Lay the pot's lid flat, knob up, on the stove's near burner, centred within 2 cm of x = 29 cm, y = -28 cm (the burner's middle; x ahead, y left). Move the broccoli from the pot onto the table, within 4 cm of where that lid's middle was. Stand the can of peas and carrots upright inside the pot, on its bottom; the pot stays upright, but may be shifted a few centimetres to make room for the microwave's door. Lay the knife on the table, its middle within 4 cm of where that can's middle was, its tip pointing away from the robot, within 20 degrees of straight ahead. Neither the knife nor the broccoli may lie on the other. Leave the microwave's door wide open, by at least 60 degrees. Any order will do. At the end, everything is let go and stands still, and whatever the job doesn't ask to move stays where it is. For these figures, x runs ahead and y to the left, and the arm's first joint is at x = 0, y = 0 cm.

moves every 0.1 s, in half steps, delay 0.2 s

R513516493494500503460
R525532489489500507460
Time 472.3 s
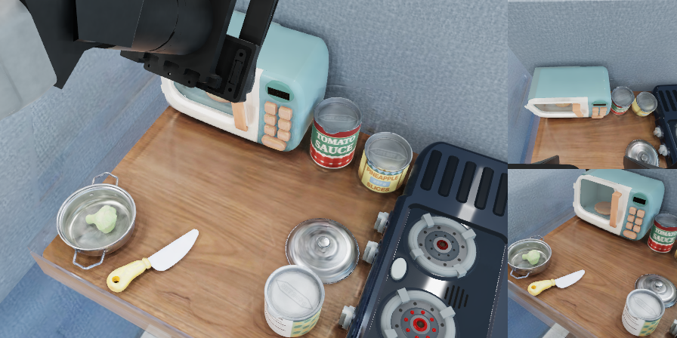C554 R488593343535565568588501453075

R540554480479500510474
R549576477470498515500
R543586476466494519509
R537590470464492522500
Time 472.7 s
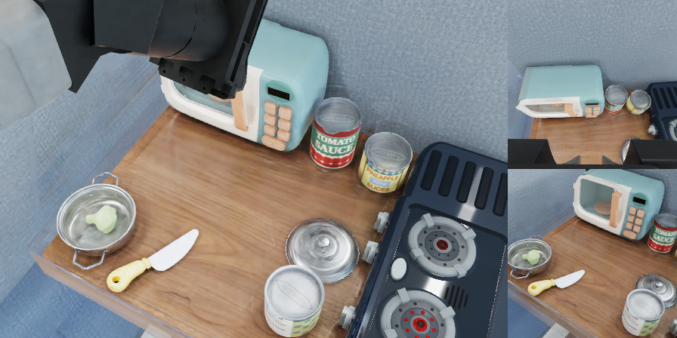C554 R494596341537568564587500450036

R534590465464490522500
R532588463464492522500
R532592461463492524500
R532592459461492526500
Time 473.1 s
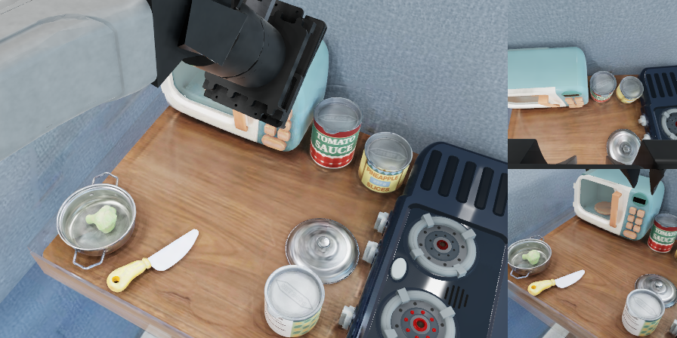C554 R503607338533578553586499450034

R530590459463492526500
R531590457463492526500
R529592455463492528500
R527588456463492526500
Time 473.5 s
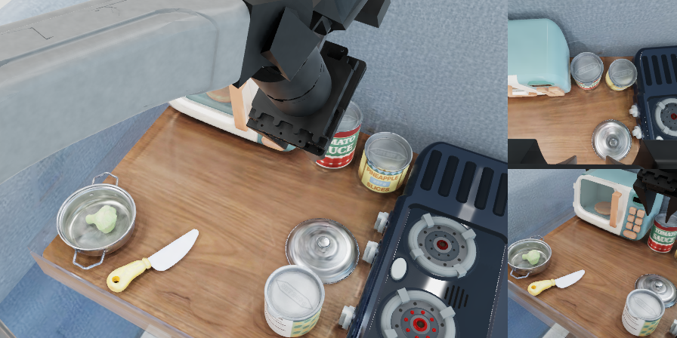C554 R513619334525588540587498450034

R518588458463494526500
R510582461465494525500
R506574462468496523500
R504566462472496519500
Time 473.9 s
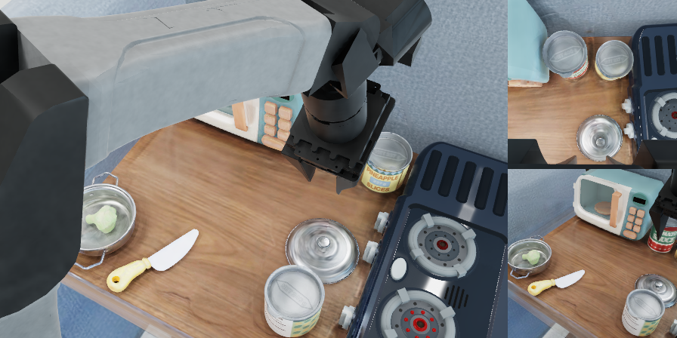C554 R518629332517594530588499452034

R502556460474498517500
R496550461476498516500
R494546465476498514500
R489544469478498514500
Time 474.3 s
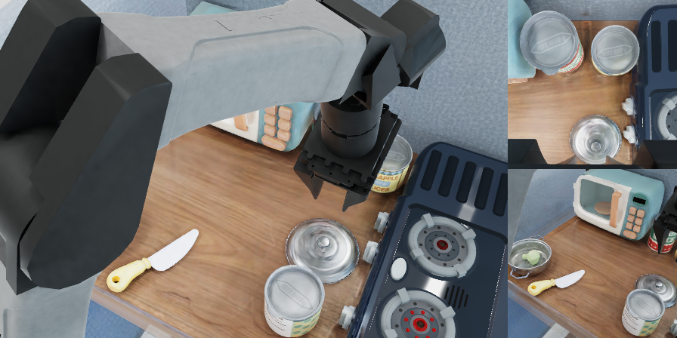C554 R521635331512596523588500453034

R489544469478500514500
R489542471478500514500
R489542471478500514500
R487538473481498512500
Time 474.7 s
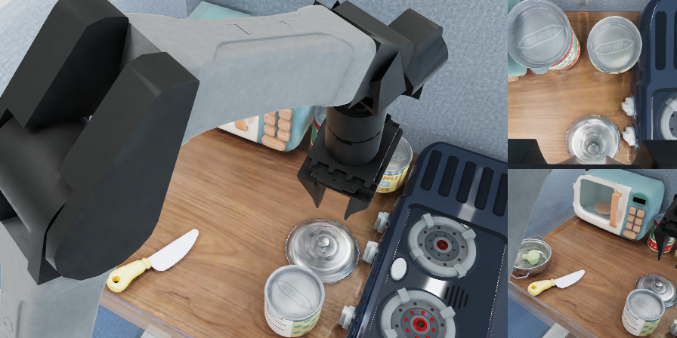C554 R521638330511597520588500453034

R485532472483498512500
R485528472483498510500
R485528472485498511500
R485528472485498511500
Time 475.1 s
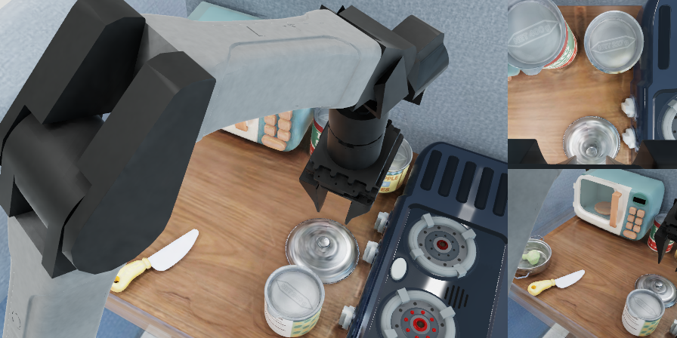C554 R522640330510598519588500452034

R485528474485498513500
R484524476487500511500
R488516481489500507500
R495502489
R498498496
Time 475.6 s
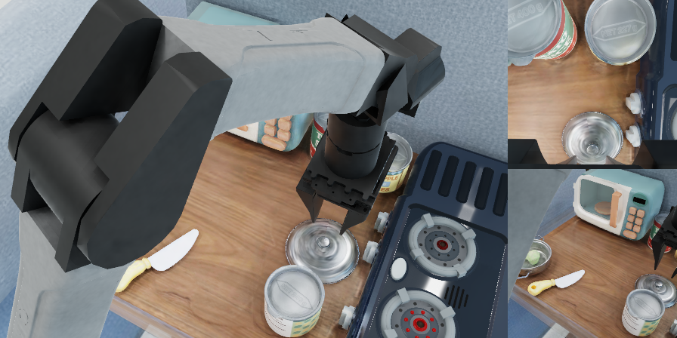C554 R520643327506599513588501453034

R500500498
hold
hold
R502510498
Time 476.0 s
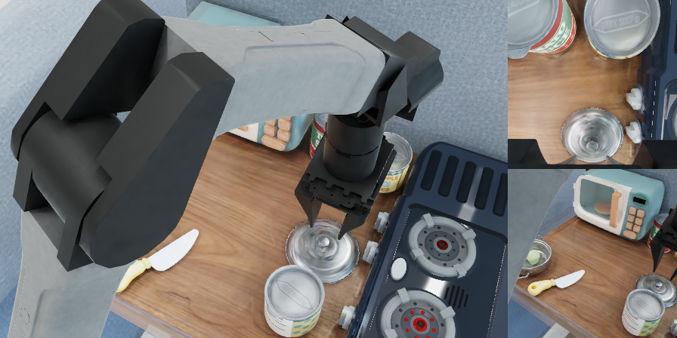C554 R519643326505599511588501453034

R502520496
R502520496
R504528498
R508528503
R508528505
R508530505
R509532507
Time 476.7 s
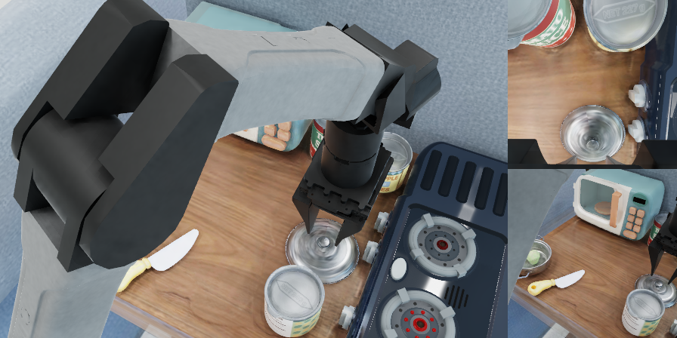C554 R518645325504599510588501453034

R509530507
R509530507
R507526507
R509524507
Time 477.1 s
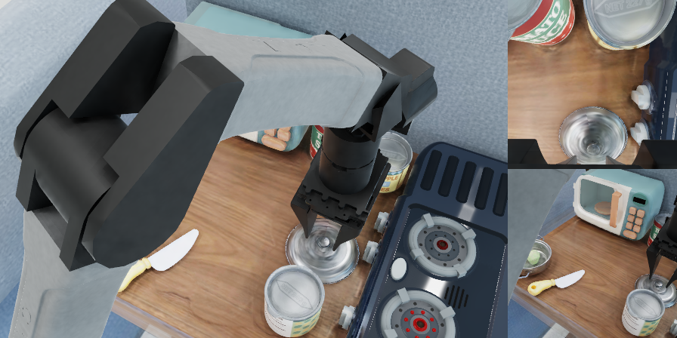C554 R518648325504599510588501453034

R509522507
R509520507
R507518507
R508516505
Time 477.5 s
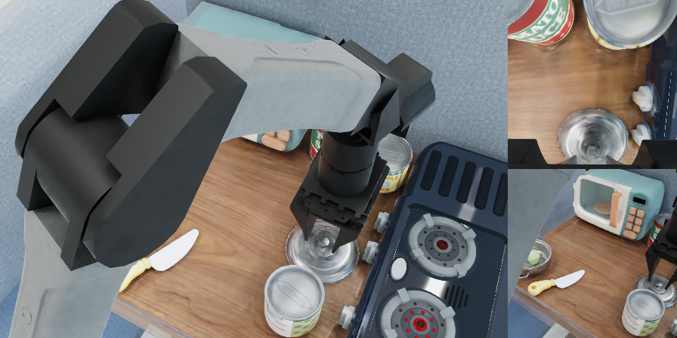C554 R518649325504599510588501453034

R508516505
R508516505
R508514505
R506508505
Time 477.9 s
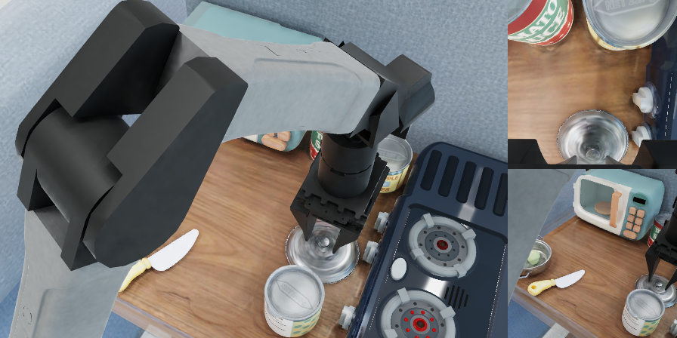C554 R518650325505599511588501453034

R504502504
hold
hold
hold
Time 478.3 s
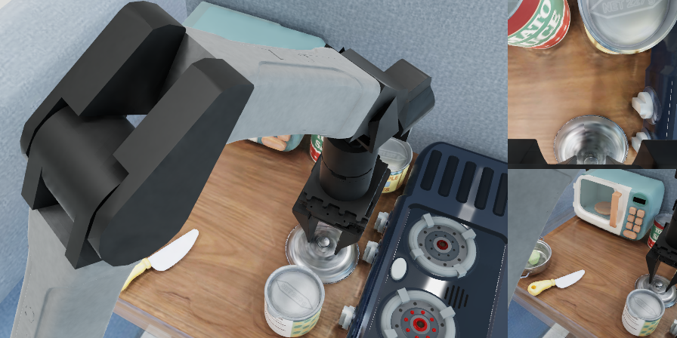C554 R519651326506599512588500453034

hold
R498504500
R498508500
R498514500
R500516500
R500520500
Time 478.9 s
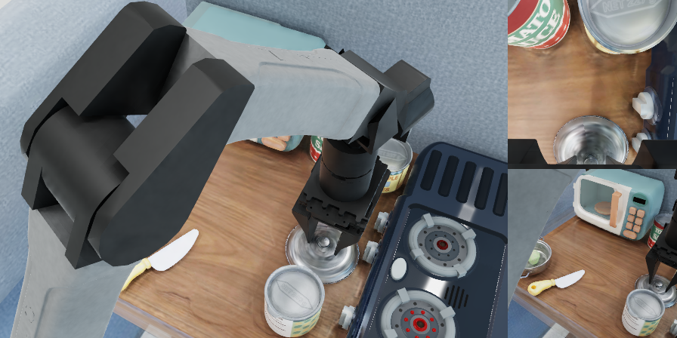C554 R519651326506599512588500453034

R500500500
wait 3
R500500500500500500466
R500500500500500500466
R500502500500500500478
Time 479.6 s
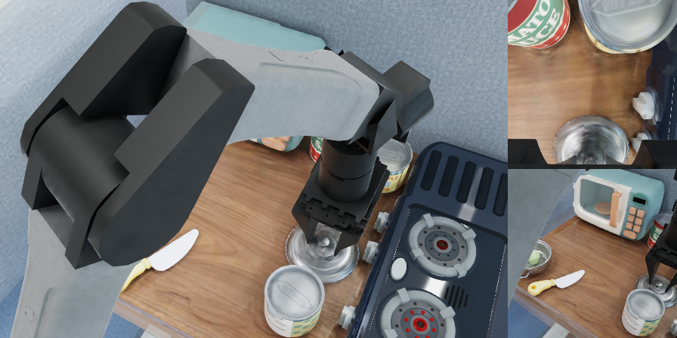C554 R519651326506599512588500453021

R500500500500500500486
R500500500500500500486
R500500500500500500486
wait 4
R500478500
R500454500
R500412500500492500490
R500368500500484500490
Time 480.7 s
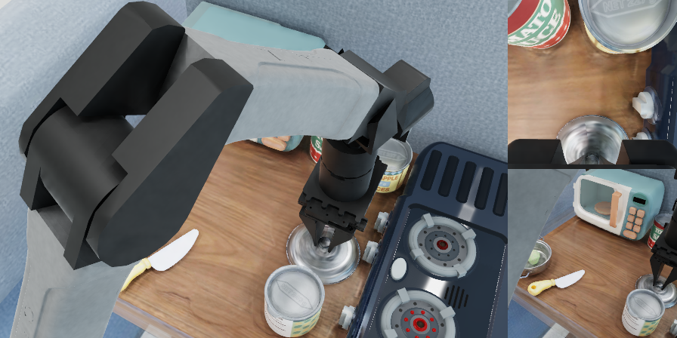C554 R519651326506599512588500453014

R516348484502476498490
R524342460502470498490
R537376435502470498490
R536412419500470502490
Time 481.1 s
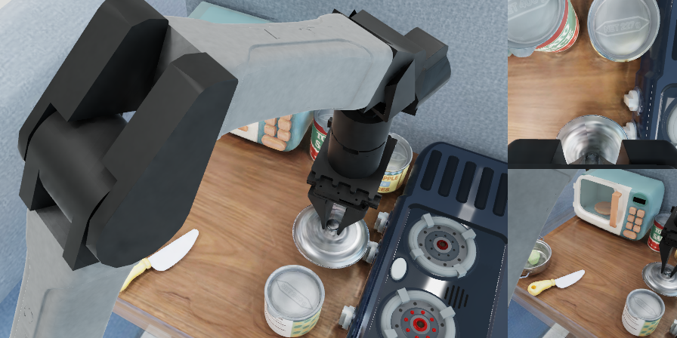C554 R523637326506599512592500461014

R531444417497470506490
R528460424499468506490
R535466435504468504490
R540474440504468504490
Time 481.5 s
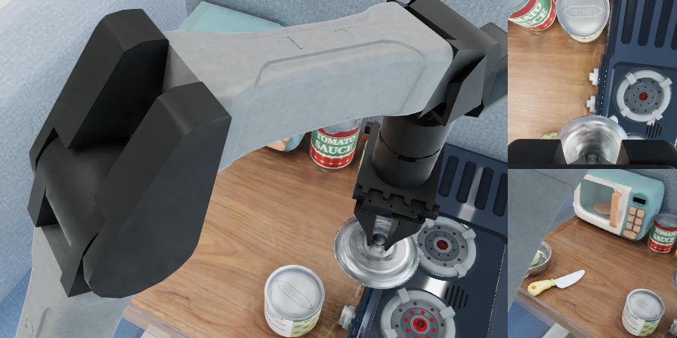C554 R533629312506599510596498470014

R540488444504470504490
R535502453503470506490
R522510466503474508490
R512514481505478509490
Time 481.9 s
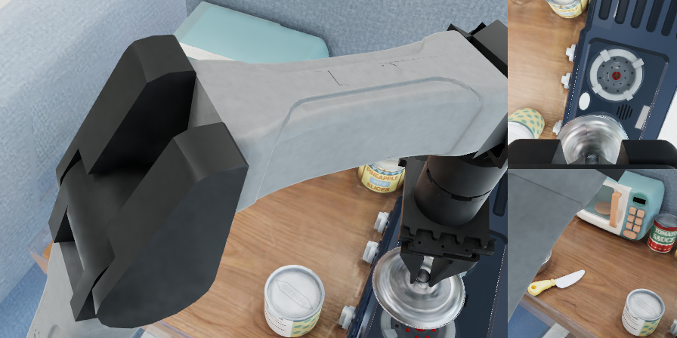C554 R541628300505599511598497481014

R507512493506480505490
R502506500506486505490
R500510504506488503490
R497518506506490505490
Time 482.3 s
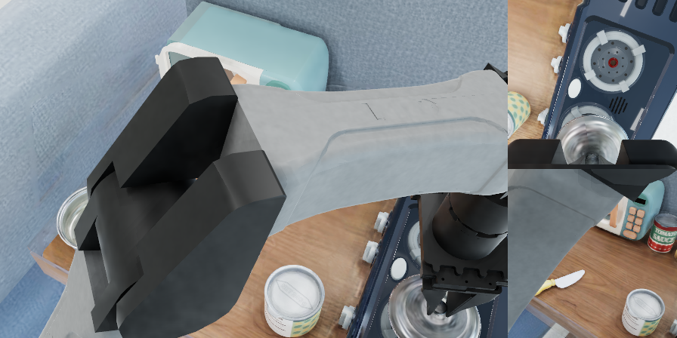C554 R544631296502599510600499491014

R497518508506494505490
R499516510506496503490
R501516510508496501490
R499516510508498501490
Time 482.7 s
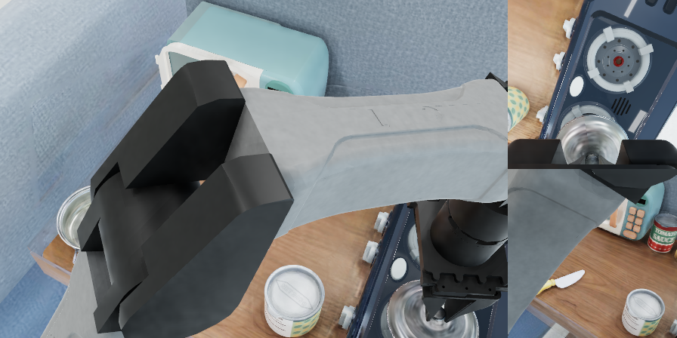C554 R544634295501599510600500494014

R501514510508498501490
R503510512506498501490
R503508512506498501490
R501508512506498501490
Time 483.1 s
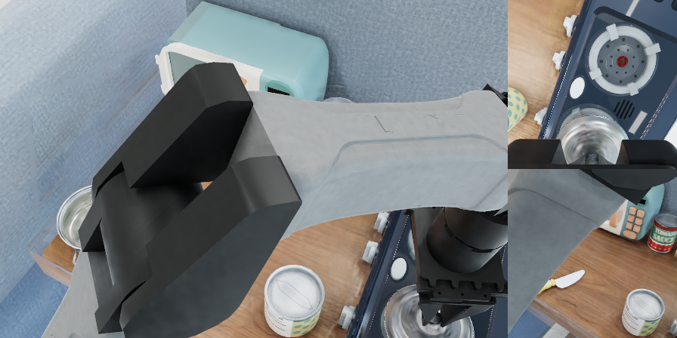C554 R544636295501599511600500494014

R499510510506500501490
R499508510506500501490
R499504512506500501490
R501500512506500501490
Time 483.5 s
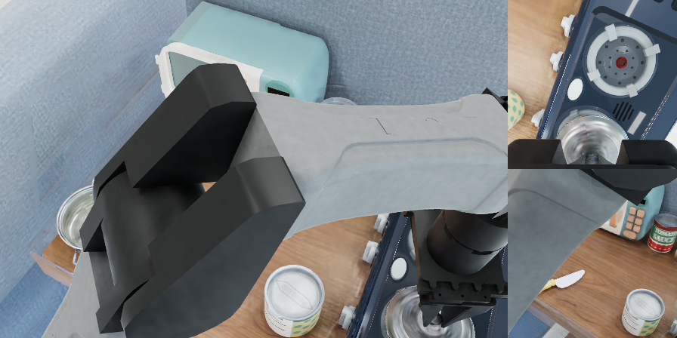C554 R544637295501599510600500494014

R499500512506500501490
R499500510506500503490
R499500510506500503490
R499498510
R499498508
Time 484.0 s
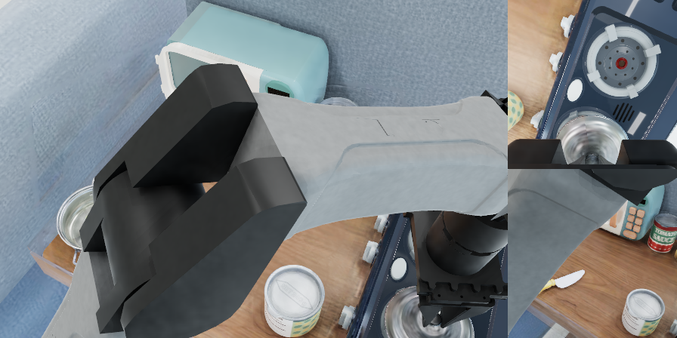C554 R544638296501599511600500495014

R502496504
R502496504
R502496504
R502494502
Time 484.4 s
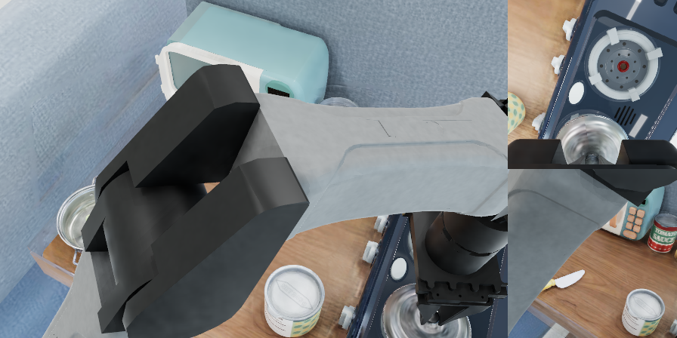C554 R544638296500599513600501495014

R500496500
R500496498
R498496498
R498498498
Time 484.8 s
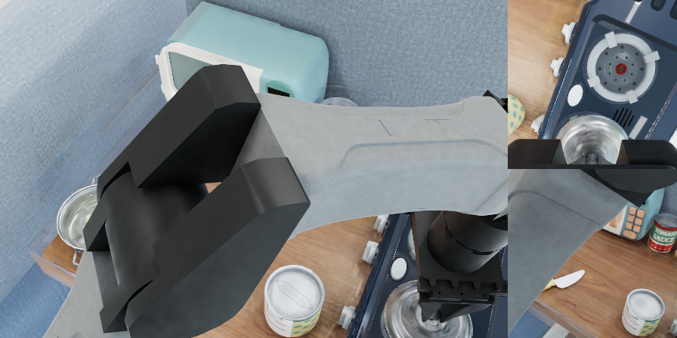C554 R544638297500599514600501495014

R496498498
R494500497
R494500497
R494500497
R496500498
R496500498
hold
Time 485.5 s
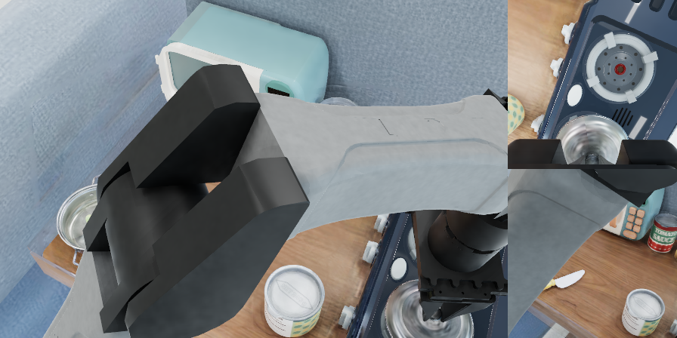C554 R544637297500599514600501495014

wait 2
R498498498500500500522
R500496498500500500522
R498494498500500500521
R500492498
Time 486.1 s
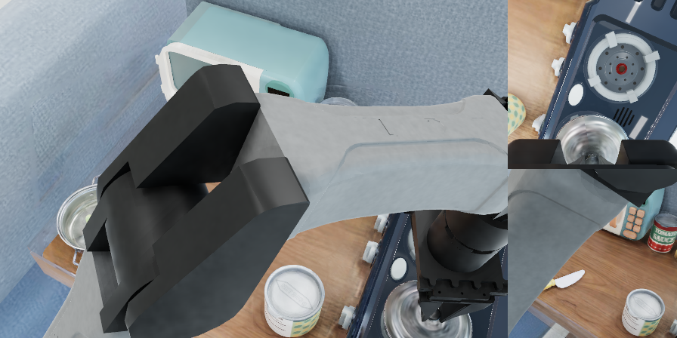C554 R544637297500599514600501495035

R502468498
R502442500
R485412509500508496500
R462396514502518496500
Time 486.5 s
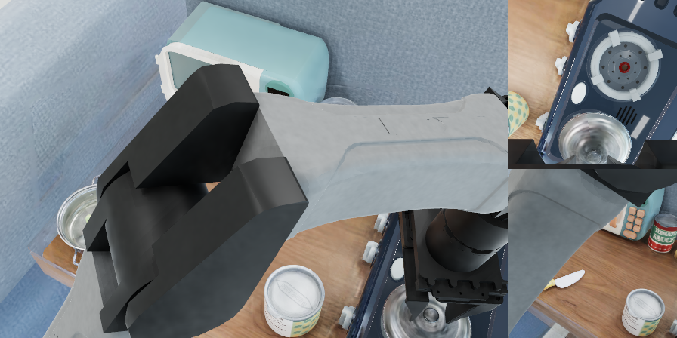C554 R544635297499599513600502495036

R430420519502528500500
R413434529502534496500
R406452537503536494500
R404476536502538496516
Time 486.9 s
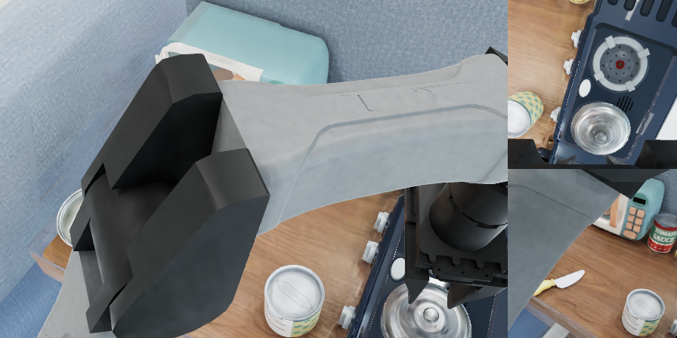C554 R538625299500599514599502484036

R418490538505540492516
R428496539505542488507
R463492530506532484500
R467490533508534481500
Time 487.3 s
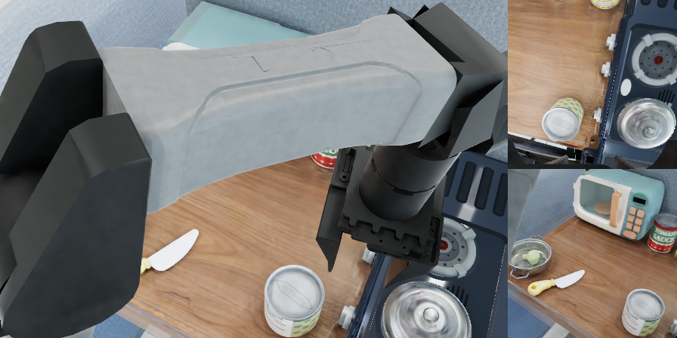C554 R519624303497599512594507468052

R462492536508536479500
R442494538508540481500
R462490536508528483500
R464492537508532483500
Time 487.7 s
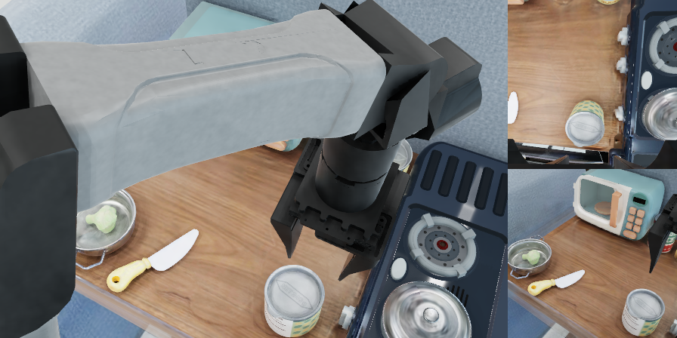C554 R509624307500599512589505454052

R460496536508536483500
R440500536508540483500
R457494532508530485500
R460494534510532483500
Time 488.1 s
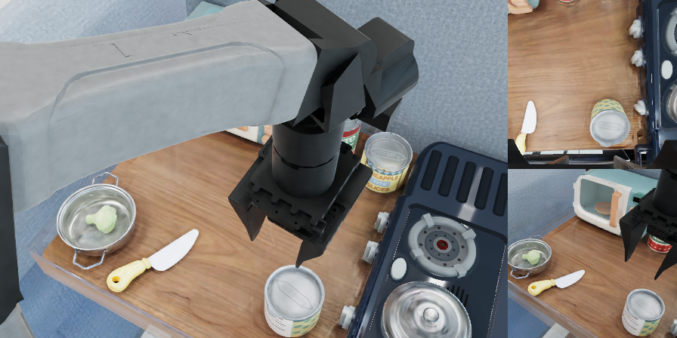C554 R499625311504599511582503443052

R458498538510536483500
R440502538508540485500
R456498534509530487500
R458498534512534485500
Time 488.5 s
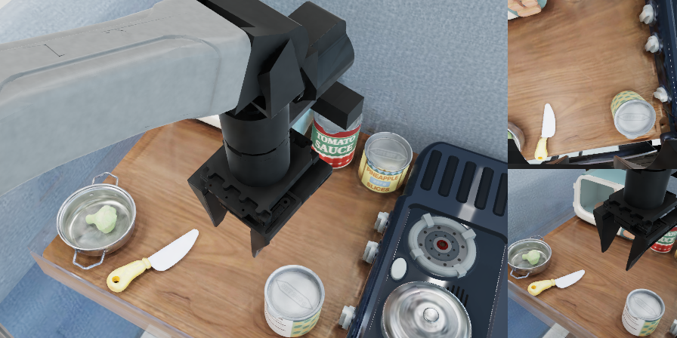C554 R487626316508599509573501432052

R454500536512538485500
R438502540510542485500
R456498536511532487500
R456500534511536487500
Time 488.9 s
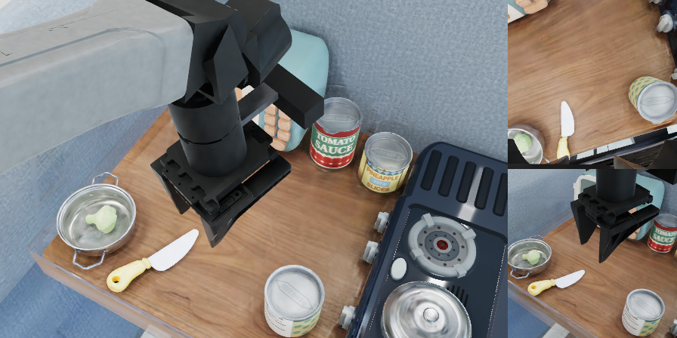C554 R477626320511599508563499422052

R452500533511540487500
R436502538510542485500
R453500531511532489500
R453502527511536489500
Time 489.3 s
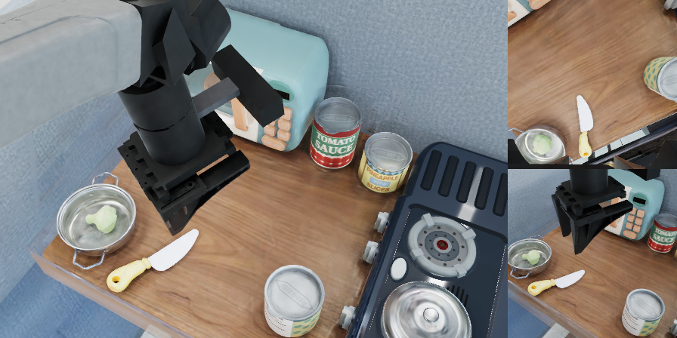C554 R469627324515599507552498415052

R447504527509540489500
R430504531507542489500
R425514531507542493500
R439522524505544492500
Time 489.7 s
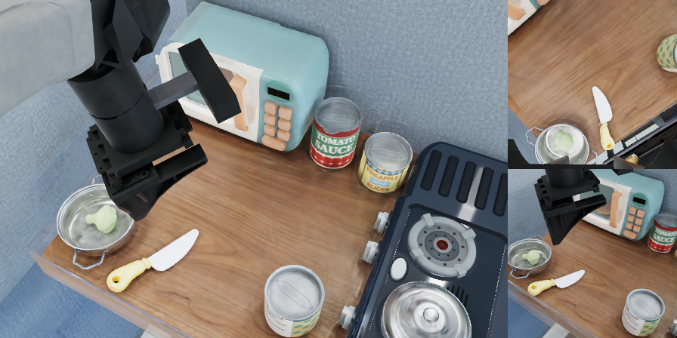C554 R459628329520598507540499408052

R454526521503542492500
R462526518501536494500
R473520513501528494500
R485522509501524494500
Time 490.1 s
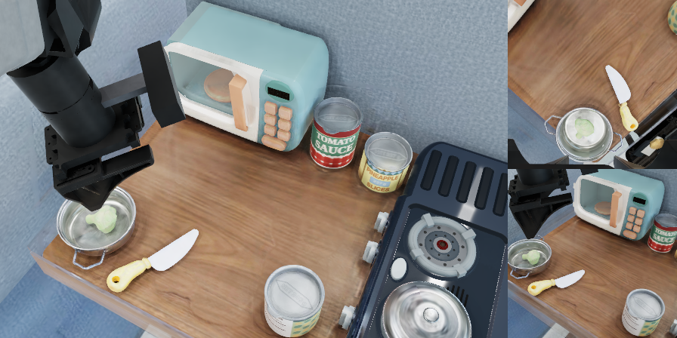C554 R449631333522597505524499403052

R493522505503518494500
R498524504503514494500
R498526502503512494500
R498530504503510494500
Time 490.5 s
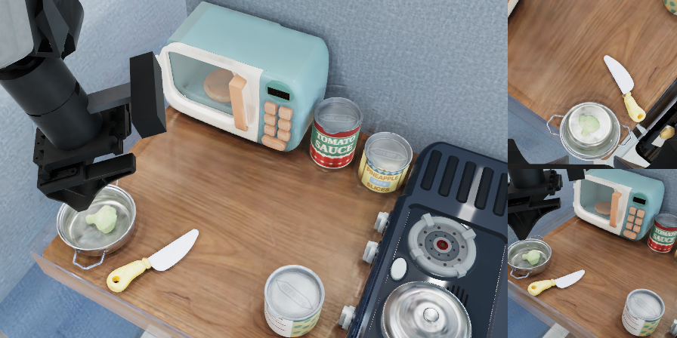C554 R446633334523597502514499401052

R497530508504508496500
R497528514504508496500
R498522516506506497500
R498516516508504497500
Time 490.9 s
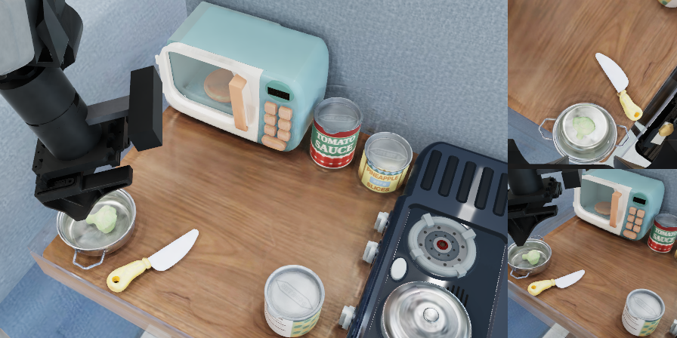C554 R446636332524597498509496401052

R498512516508500497500
R499512514508500497500
R499510514508500497500
R499510512506500497500
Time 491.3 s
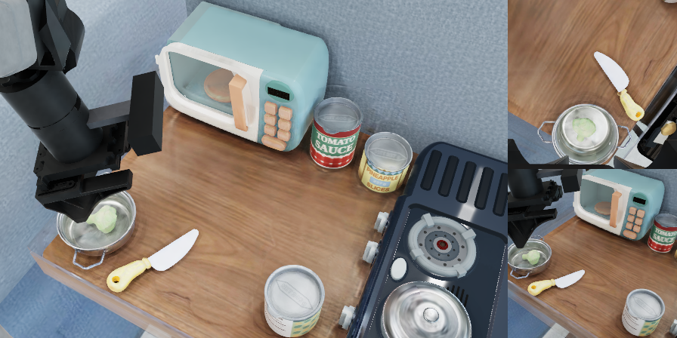C554 R446637333524597498508496400052

R499506510506498497500
R501504508
R501502506
hold
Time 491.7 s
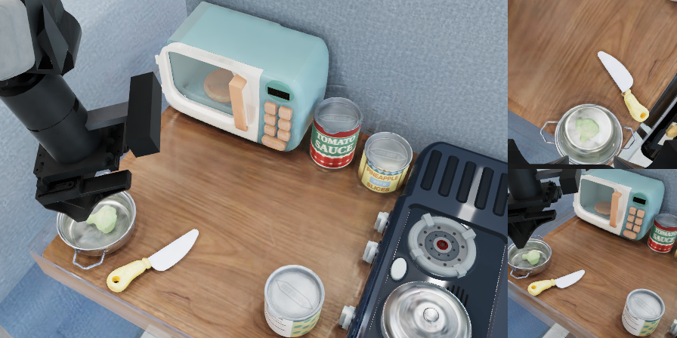C554 R446638334525597501508499400052

hold
hold
hold
R506504503
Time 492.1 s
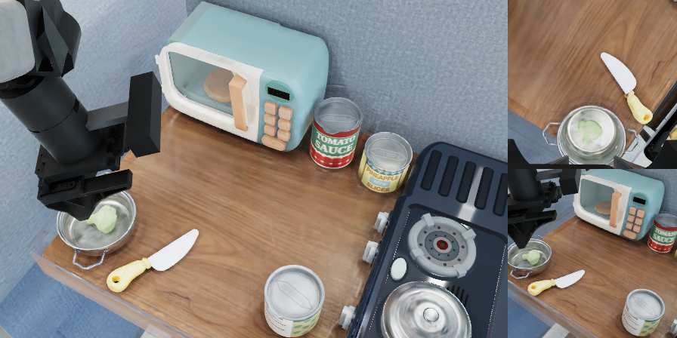C554 R446638334526597502508500400052

R513512507
R515522510
R515532508498496500500
R514540501
R512542499
R510540501
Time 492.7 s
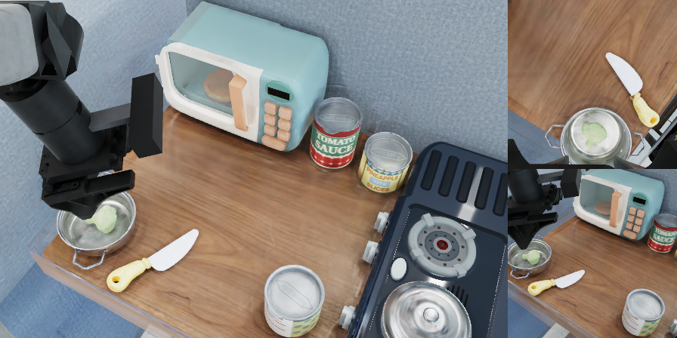C554 R446642336526597503509500400052

R510540503498496500500
R510528503
R512526503
R512524501
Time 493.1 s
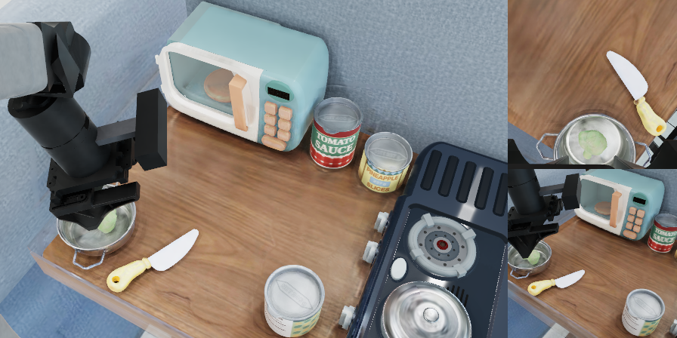C554 R446647336526597502510499401052

R512522499
R511524495
R511522495
R511522495
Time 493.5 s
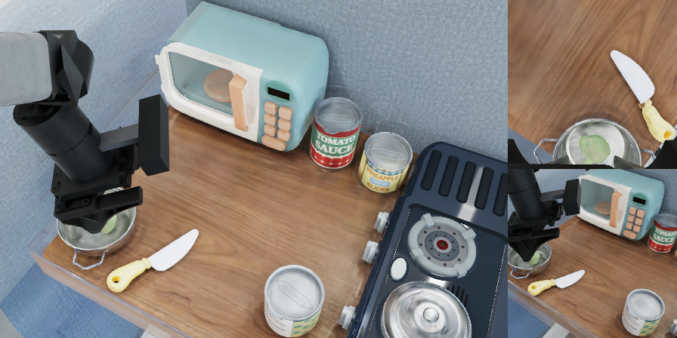C554 R446650336526597503511500401052

R513520495
R513518495
R513516495
R511512495
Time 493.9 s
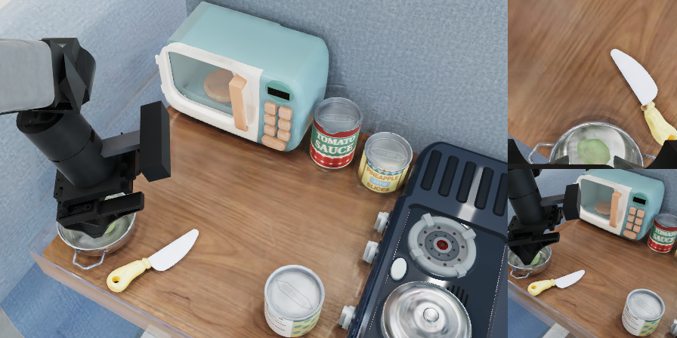C554 R447652336526597503511500401052

R511510495
R511508495
R511508495
R511508493
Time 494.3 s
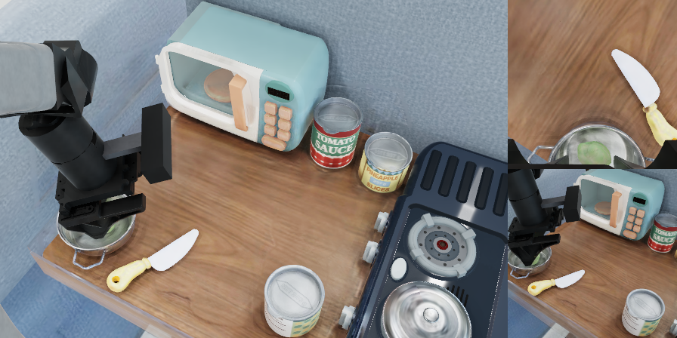C554 R447652336526597504511501401052

R509508493
R505504494
hold
hold
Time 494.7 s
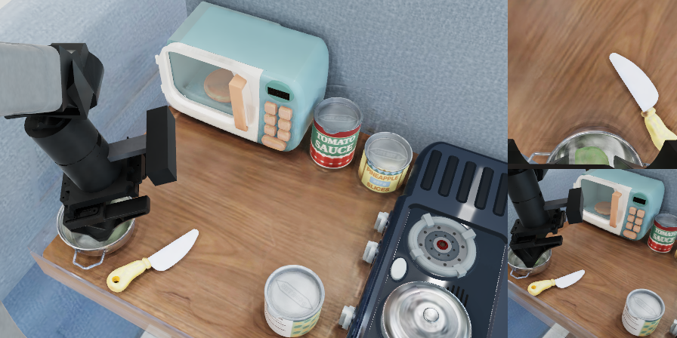C554 R448653335526597502511499401052

hold
R500500502500500500495
R500500502502502500495
R500500502502500500492
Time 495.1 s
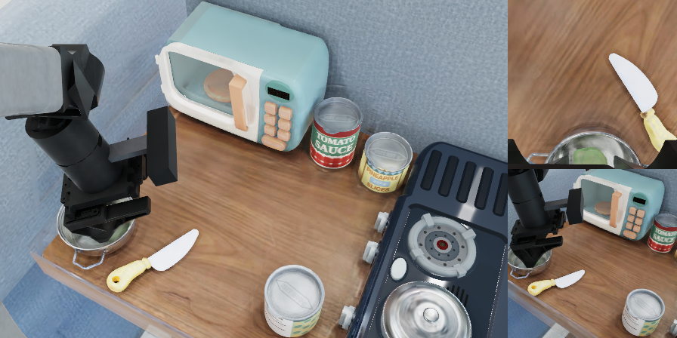C554 R448653335526597502512499401049

R500500502502500500492
R500498500500500500492
R500498500500502500492
R500498500500502500495
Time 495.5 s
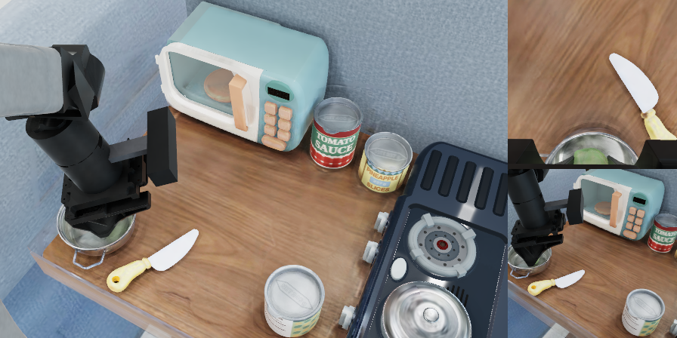C554 R448654335526597502512499401036

R500498500500500500492
R500498500500500500495
R500498500500500500495
R500474500500500500506
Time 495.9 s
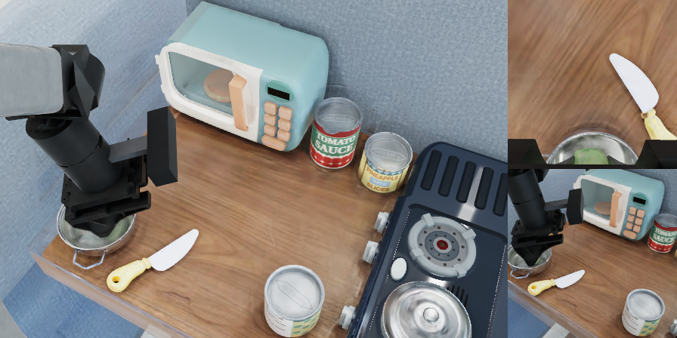C554 R448654335526597502512499401034

R500448500
R508406499500496500500
R516366502502490500500
R544380498504488500500
